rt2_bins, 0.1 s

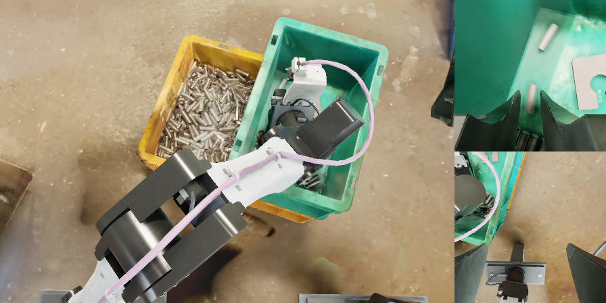R 275 -273 511, 46 2 -89, 2 -100 -1, 87. L 386 -82 205, 81 13 -57, 3 -98 -18, 22. Camera 104 8 907, 27 1 -96, 2 -100 -1

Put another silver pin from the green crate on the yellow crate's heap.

0 128 128 128 128 128 128 0 128 128 128 128 128 128 191
